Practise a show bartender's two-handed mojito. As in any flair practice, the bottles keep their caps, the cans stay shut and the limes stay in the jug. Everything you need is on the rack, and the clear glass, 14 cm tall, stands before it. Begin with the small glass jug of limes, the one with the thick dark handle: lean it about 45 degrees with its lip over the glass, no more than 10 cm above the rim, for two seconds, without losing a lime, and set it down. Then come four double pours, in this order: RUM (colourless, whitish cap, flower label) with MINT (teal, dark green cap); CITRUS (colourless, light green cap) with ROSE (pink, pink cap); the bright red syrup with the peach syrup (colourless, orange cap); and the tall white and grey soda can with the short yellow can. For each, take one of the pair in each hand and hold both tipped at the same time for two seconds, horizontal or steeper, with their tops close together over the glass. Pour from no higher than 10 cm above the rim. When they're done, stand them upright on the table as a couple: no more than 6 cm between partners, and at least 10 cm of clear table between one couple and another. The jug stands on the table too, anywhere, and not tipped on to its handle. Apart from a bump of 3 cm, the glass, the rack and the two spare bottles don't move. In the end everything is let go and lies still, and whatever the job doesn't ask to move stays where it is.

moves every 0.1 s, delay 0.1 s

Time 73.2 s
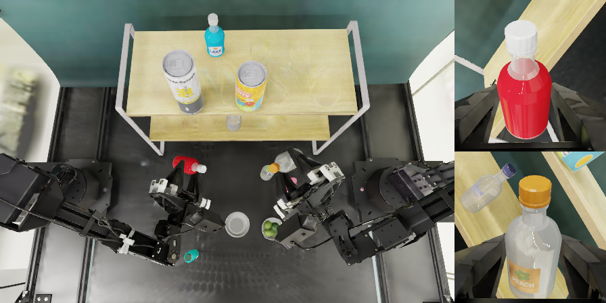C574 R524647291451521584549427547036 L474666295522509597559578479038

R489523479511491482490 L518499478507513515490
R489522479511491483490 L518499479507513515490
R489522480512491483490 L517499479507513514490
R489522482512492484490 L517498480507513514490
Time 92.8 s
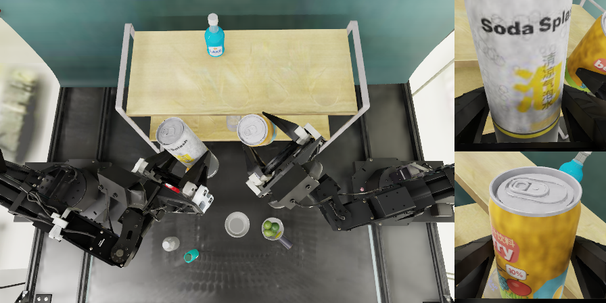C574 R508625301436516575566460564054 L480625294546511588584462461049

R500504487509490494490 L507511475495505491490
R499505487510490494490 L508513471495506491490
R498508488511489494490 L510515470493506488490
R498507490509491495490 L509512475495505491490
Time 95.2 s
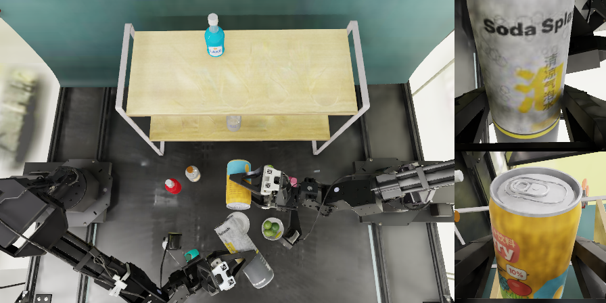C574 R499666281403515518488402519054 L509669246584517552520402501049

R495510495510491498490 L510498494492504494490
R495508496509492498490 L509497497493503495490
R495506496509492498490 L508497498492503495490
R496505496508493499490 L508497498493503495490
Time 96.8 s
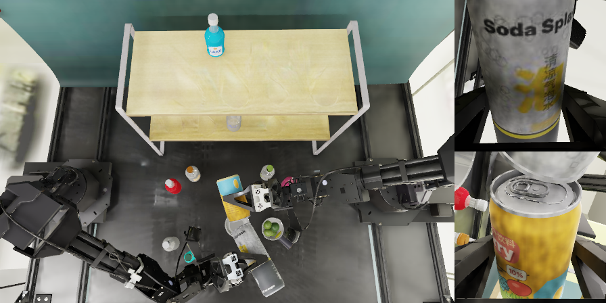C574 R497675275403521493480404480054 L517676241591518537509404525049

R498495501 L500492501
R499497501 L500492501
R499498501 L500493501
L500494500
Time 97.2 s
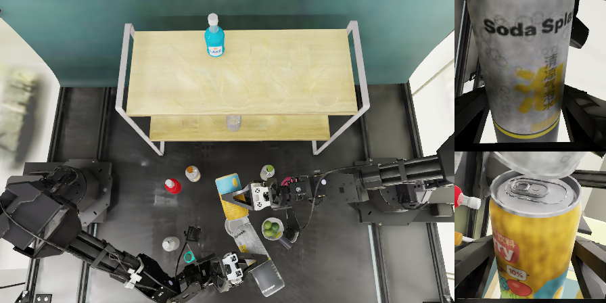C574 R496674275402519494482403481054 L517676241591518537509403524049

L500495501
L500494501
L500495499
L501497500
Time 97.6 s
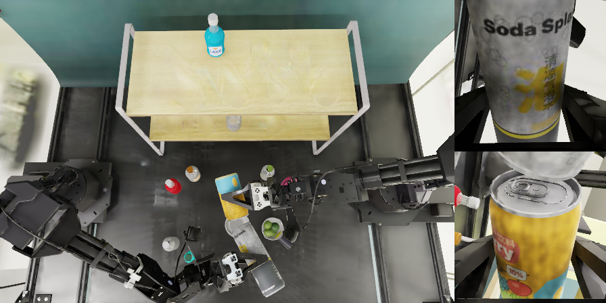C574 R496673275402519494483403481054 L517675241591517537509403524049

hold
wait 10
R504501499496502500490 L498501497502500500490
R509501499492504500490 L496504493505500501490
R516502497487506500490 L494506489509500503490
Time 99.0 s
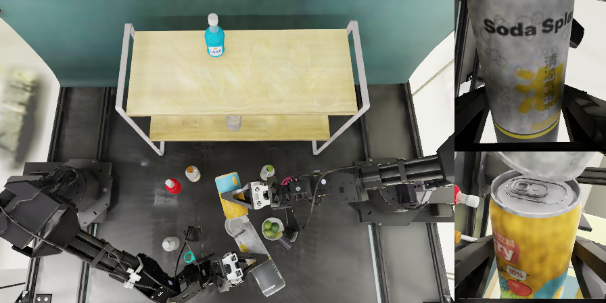C574 R496673276402518495483403484054 L517674242591517538508403523049

R522503492485506500490 L492510484512501504490
R527503490482507501490 L491515479515502506490
R529504489481508501490 L491519480517502507490
R530505486480508501490 L492523481518502508490
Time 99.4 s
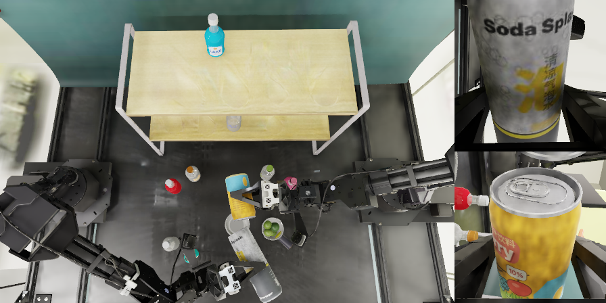C574 R502674274401517501483402504054 L515673238590515540512401509049

R531506483479508501490 L492525483520502508490
R531508480479508502490 L493525485521502508490
R530509478479509502490 L494525486522502509490
R528512475480509502490 L496525488522502509490
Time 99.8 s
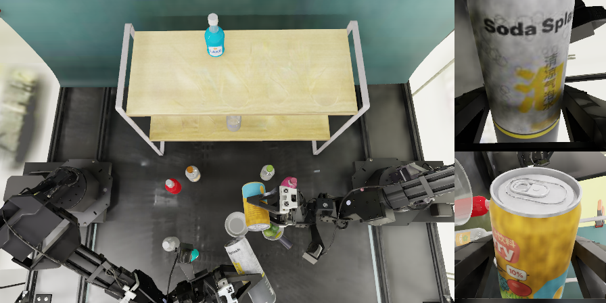C574 R511674268402515508488406531054 L512676235590513542521403486050

R527514473480508502490 L497523489522502509490
R525517471481508502490 L499524491522502510490
R523520470482508502490 L500524493522502510490
R520520469482508503490 L501524494522503510490
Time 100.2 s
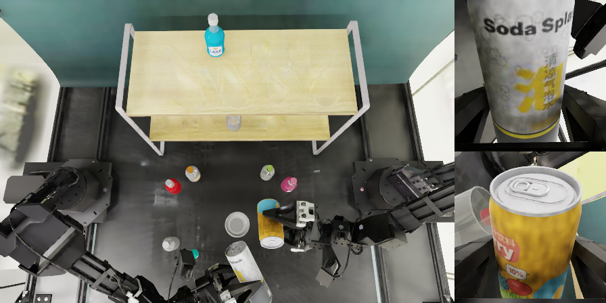C574 R520677258402514516497417556054 L512679233589512544531413461050

R518517467481508504490 L501524494522503510490
R517518466481507503490 L503523494522503509490
R516518466482507504490 L504523495522502509490
R514519467482508504490 L505523497522502509490
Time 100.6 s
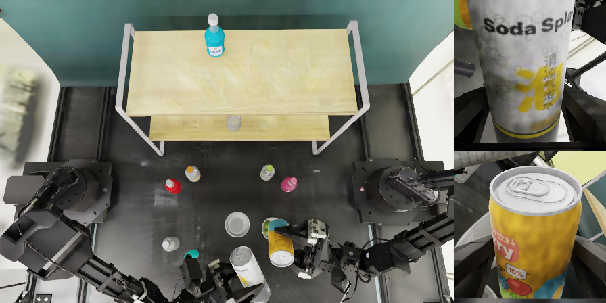C574 R525683247404515523508434575054 L513682232589510545538430440050

R513519468482508504490 L505523497522503510490
R513519468482508505490 L505523497522503510490
R513520470482507505490 L506523498522503510490
R511520471482507505490 L507523500521503509490
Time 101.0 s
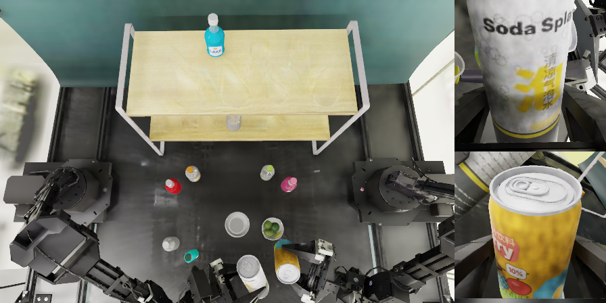C574 R529689236406516531521456587054 L515685231589509544543453423050

R510519473483508505490 L507524500521503509490
R509519475483508506490 L508524500519503509490
R508519478483508506490 L508523499518503509490
R506520481484507506490 L508525499517503508490
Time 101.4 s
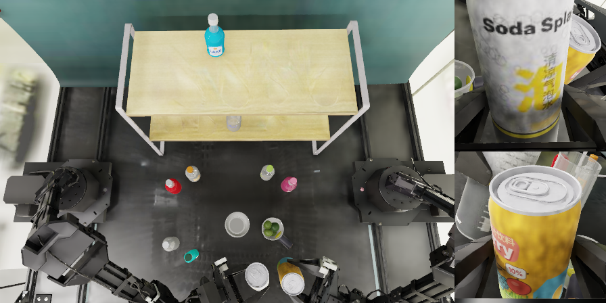C574 R532695227409517538535480592054 L518688231590508544544478413050

R504519483486506505490 L507525498515502507490
R503518486489505505490 L507526499512502506490
R502516489491504504490 L506525500509501505490
R501510493496501502490 L504520500505501503490
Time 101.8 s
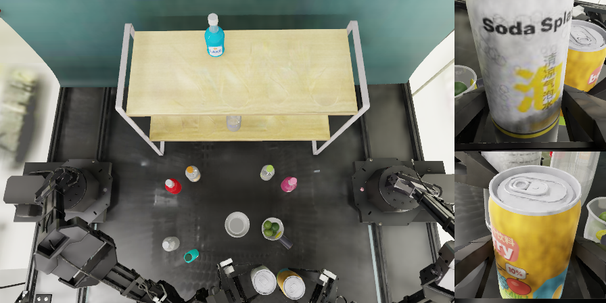C574 R533702222412519544545501589054 L521693231590508543543496410050

R501509496 L502521500503501502490
R502510497 L500522500
R501509497 L500521500
R502507497 L499520499
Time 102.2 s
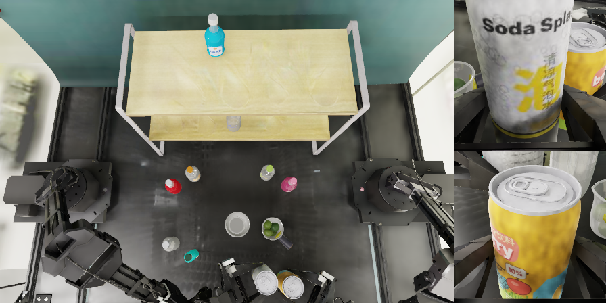C574 R533706221413519545547504588054 L522696231590508543543500410050

R502508497 L499519499
R502507497 L499519501
R502507497 L499518501
R501507498 L499520501
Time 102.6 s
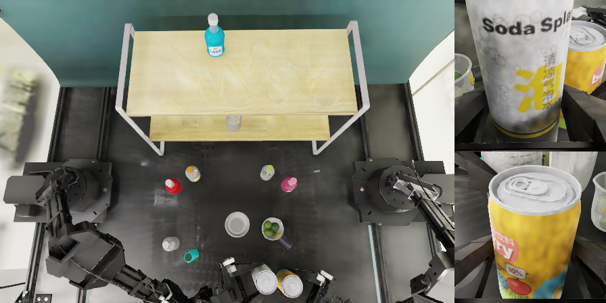C574 R533709221413519545547504588054 L522699230590508542542501409050

R501505497 L499517501
R501502497 L499513501
R501500497 L499511500
R501499498 L499510500
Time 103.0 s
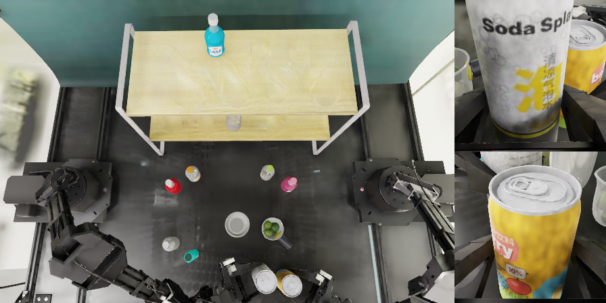C574 R533710221413519545547504588054 L522701230590508542542500409050

R501499498 L498511501
R502499497 L498511501
L499509501
L499505500
L499503500
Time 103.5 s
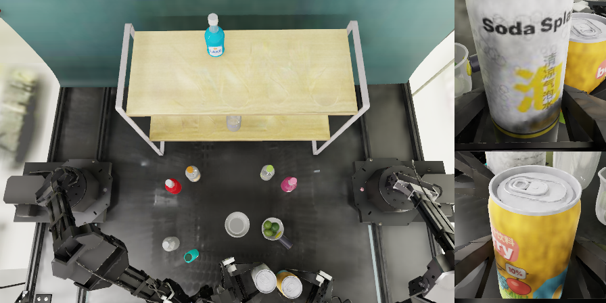C574 R533710220412519544546504589054 L522703230590508542542501409050

hold
hold
hold
hold
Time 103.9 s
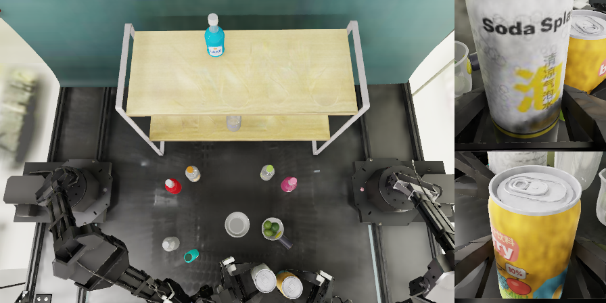C574 R533710220412518543545503589054 L522703231590508542542501409050

hold
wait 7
R499500500500500500514 L500501501500500500520
R499500500500500500514 L500500501500500500520
R499499500500500500512 L500500501500500500517
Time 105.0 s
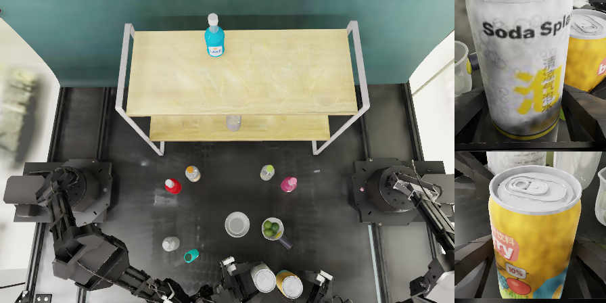C574 R533710220412519543545503589060 L522703230590508542542501409058

R499500501
hold
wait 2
R502497499 L498497500
R505493497 L495493498
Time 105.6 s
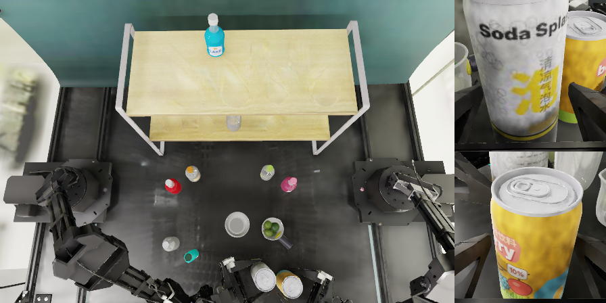C574 R533710220412519543545503589067 L522703231590508542542501409067

R509483495 L491481496
R512474494 L489468494
R518466491 L482457488
R522462489 L477453485
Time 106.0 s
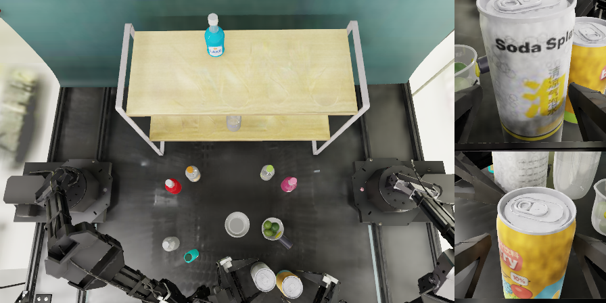C574 R536704219412519543545503589067 L519699231590509543543501410067

R524460487 L474452486
R525460487 L474453486
R522464487 L476457487
R520467487 L478460489
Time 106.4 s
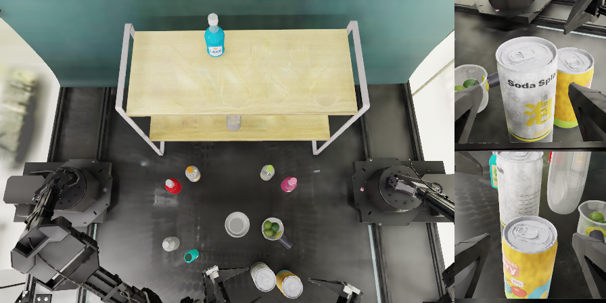C574 R544690215412519543544501590067 L511685226590508543543501410067

R516473489 L482468492
R512478490 L485474494
R507487493 L491483496
R503494495 L495490497
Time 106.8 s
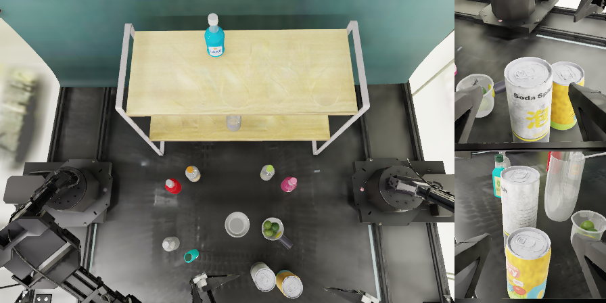C574 R549681212412518543544501590067 L506675224590508543543500410067

R501498496 L497494498
R501498496 L497495497
R501498496 L498495498
R500498497 L498495497
R501499496 L499497498
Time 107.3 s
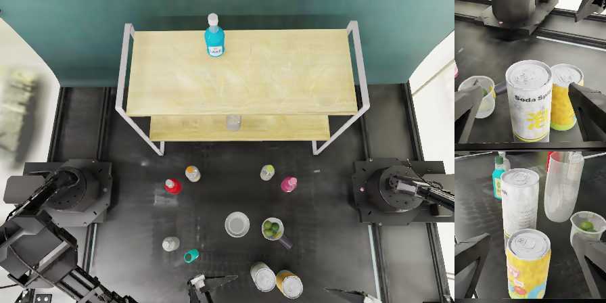C574 R549680212412518544545502589067 L505674224590508543543500410067

R501499498
hold
hold
hold
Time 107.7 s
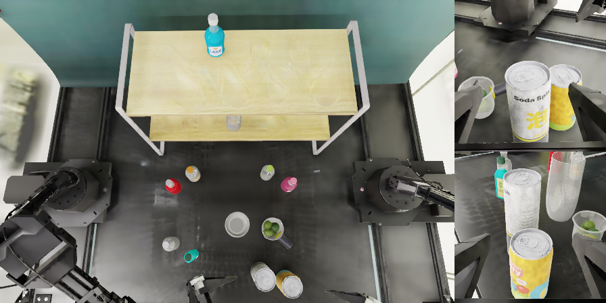C574 R549680211412519543544503590067 L505674223590508543543501410067

hold
hold
hold
hold
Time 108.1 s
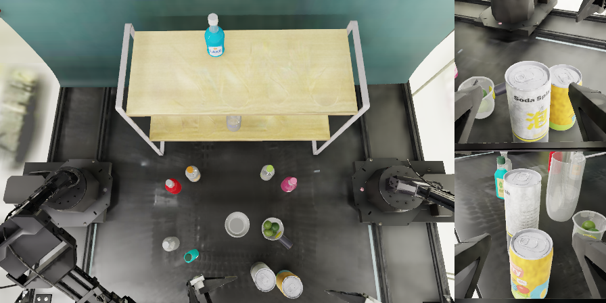C574 R549680211412519543544503590067 L505674223590508543543501410067

hold
hold
hold
hold
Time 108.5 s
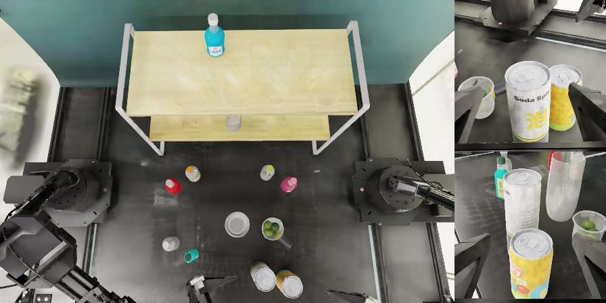C574 R549680211412519543544503590067 L505674223590508543543501410067

hold
hold
hold
hold
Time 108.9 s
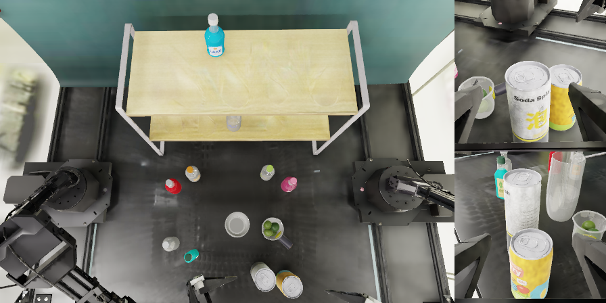C574 R549680211412519543544503590067 L505674223590508543543501410067

done
